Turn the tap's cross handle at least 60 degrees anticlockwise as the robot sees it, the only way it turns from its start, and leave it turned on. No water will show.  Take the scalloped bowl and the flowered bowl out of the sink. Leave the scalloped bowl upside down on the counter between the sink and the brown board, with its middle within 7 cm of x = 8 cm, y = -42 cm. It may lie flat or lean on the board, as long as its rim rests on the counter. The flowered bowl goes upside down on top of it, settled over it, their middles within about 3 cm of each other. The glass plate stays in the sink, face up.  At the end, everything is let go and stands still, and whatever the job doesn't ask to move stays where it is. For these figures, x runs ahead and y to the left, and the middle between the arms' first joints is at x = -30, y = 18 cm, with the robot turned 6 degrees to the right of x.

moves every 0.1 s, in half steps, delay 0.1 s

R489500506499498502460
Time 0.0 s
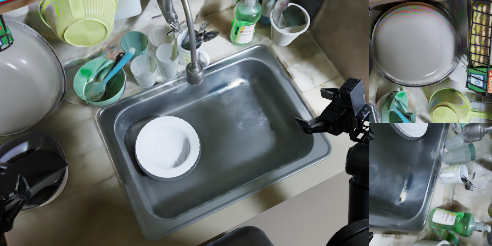C570 R581714343441557557570500572107e602709237 L399684290486526595599498515107e451713192

R480500513499496504460
R474500517499496504460
R477498514499496504460
R477498514497496503460e516494519
R476498516497496503460e517492522
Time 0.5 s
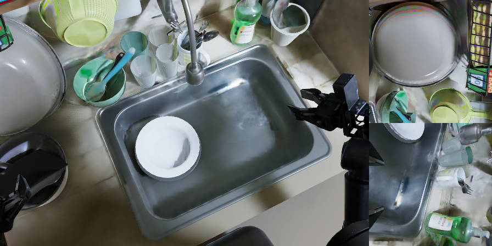C570 R576714346437556555567503574047e601709240 L399684290486526595599498515107e451713192

R476500516497496501467
R474500517499496504481
R474498517499496504493
R475498518497496503500
R474498517497496503500
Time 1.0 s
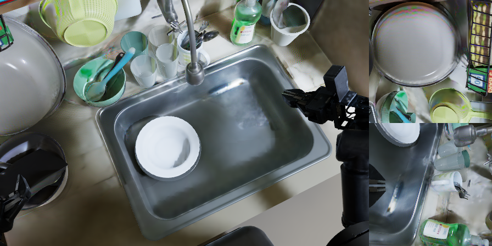C570 R570714350434555551565507576004e602708246 L399684290486526595599498515107e451713192

R482498512
R482498512499496504500
R479500515499496504500e507494520
R474500517497496503500e506494524
R476500516497496503500
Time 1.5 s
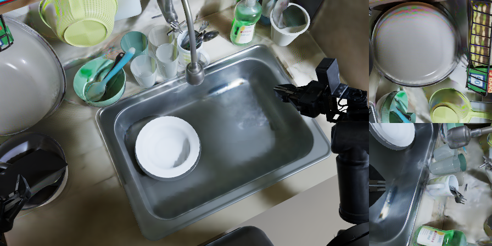C570 R564714353431554548562510578003e602708251 L399684290486526595599498515107e451713192

R474498517497496503500
R474498517497496503500
R474498517499494504500
R477498514499496504500
R477496514497496503500
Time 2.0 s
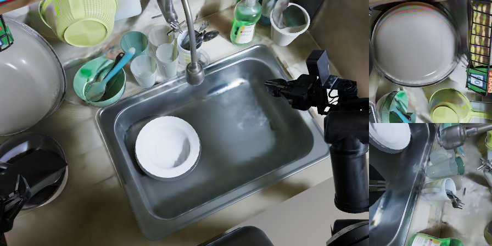C570 R558714357428554544559514579003e601707257 L399684290486526595599498515107e451713192

R476494516
R474492516499496504500
R474492516499496504500
R474492517497496503500
R474492517
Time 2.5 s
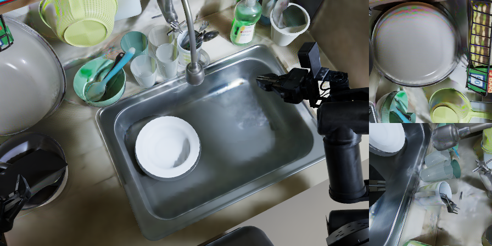C570 R552713361425553541556517581003e598706263 L399684290486526595599498515107e451713192

R474492517497496503500
R480494513
R456472528497496503500
R430452545496494505500
R417432557499492504500
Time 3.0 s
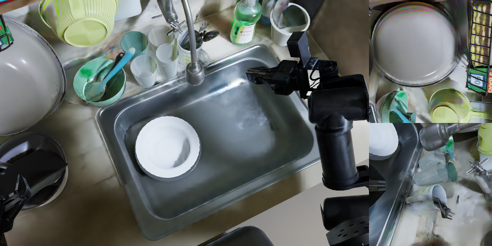C570 R544710366423552536553522582003e595703271 L399684290486526595599498515107e451713192

R417428557499494504500
R417426555499494504500
R416428554498494506500
R416428554496494505500
R416428553496494505500
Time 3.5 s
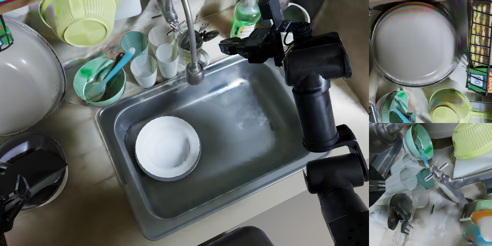C570 R524695379420551530548527583003e583692291 L399684290486526595599498515107e451713192

R433438544499494504500
R445450534
R465468523
R475476514499498502500
R488490508
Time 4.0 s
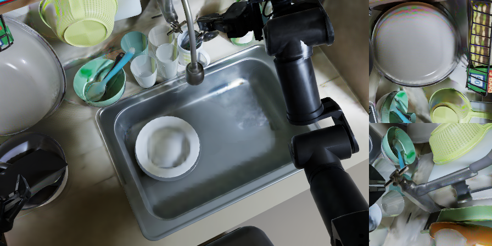C570 R511684387418550527545529584003e573680302 L399684290486526595599498515107e451713192

R495494502
hold
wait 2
R490506504
R480514507
R475520509
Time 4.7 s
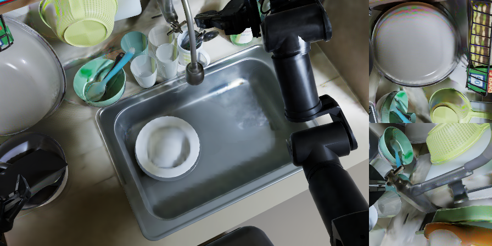C570 R509684388417550526545530584003e572679303 L399684290486526595599498515107e451713192

R484514507
R484512507
R483514510
R477518510
R482516508
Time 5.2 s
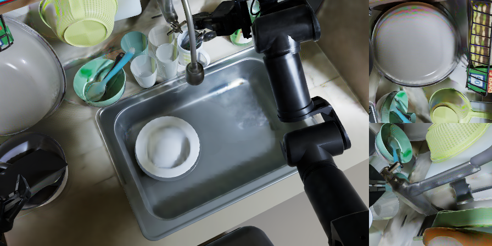C570 R504687390417550526544530584003e568678303 L399684290486526595599498515107e451713192

R481500503
R474488496
R467478491e494486509
R470476490e497486507
R477480493
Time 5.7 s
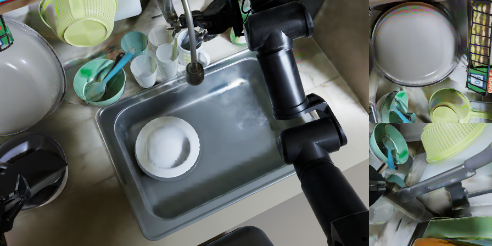C570 R498686391417550526545530584002e566676304 L399684290486526595599498515107e451713192

R475482492
R478488491
R508480490
R537472489503500499500
R559458487517500500521
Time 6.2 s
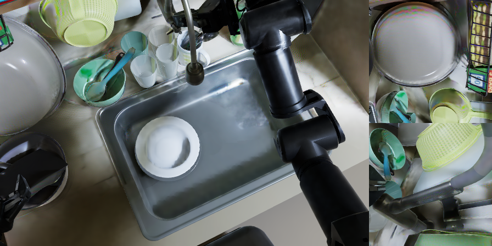C570 R496681388417550526544530585002e566676304 L399684290486526595599498515107e451713192

R569454485526498500521
R565464488526498500515e567528484
R556470490522500500500
R536488495512500498500
R513500499
